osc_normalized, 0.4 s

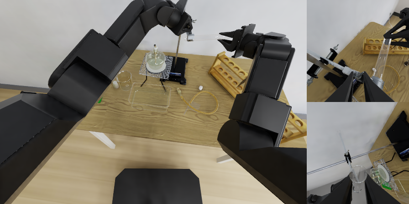R 704 -235 303, 77 57 -30, -34 -4 -94, 19. L 726 -103 329, 40 -72 -57, -88 -48 -1, 17. Base. Camera 217 27 631, 51 0 -86, 1 -100 0

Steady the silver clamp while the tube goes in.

[-0.006, 0.048, 0.001, -0.004, -0.002, -0.002, 0.87, -0.004, -0.002, 0.000, 0.000, 0.000, 0.000, 0.78, 0.000, 0.000, 0.000]
